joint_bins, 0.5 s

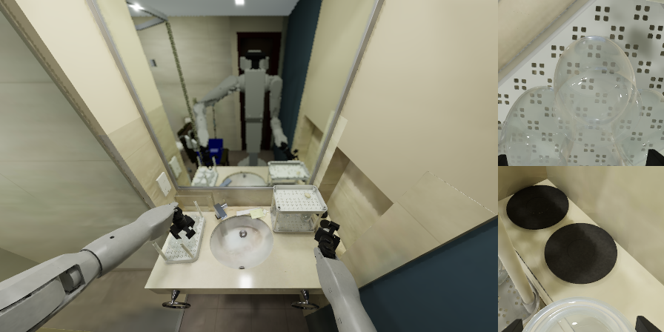R joints 9 -5 -2 90 -23 -16 -36, 549 -383 191, 69 -53 -50, -61 -79 0, 58. L joints 41 55 -69 -69 -30 -20 59, 566 441 168, 1 -1 -100, -79 61 -1, 74. Torso joints -47. Base. Camera 153 61 983, 79 1 -61, 0 -100 0

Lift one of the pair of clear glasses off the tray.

128 128 128 128 128 128 128 131 127 128 128 128 127 127 129 213 128 128 128 128
